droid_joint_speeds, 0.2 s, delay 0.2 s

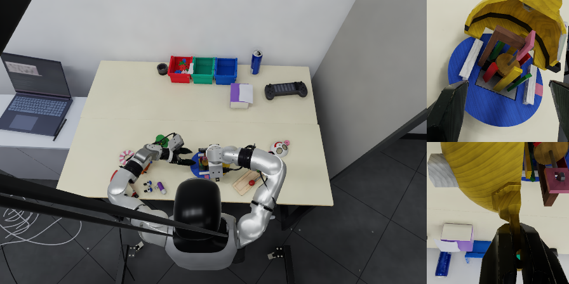R joints -112 -46 93 -10 -19 -13 64, 320 -25 162, 49 4 -87, -9 100 0, 6. L joints -64 62 -59 12 -71 31 -50, 313 70 119, 11 -86 -50, -87 -32 37, 64. Camera -110 -47 1058, 47 3 -88, 2 -100 -2

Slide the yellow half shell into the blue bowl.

[0.02, -0.05, -0.01, 0.00, -0.01, -0.04, -0.07, 1.00, 0.00, 0.00, 0.00, 0.00, 0.00, 0.00, 0.00, 0.23]
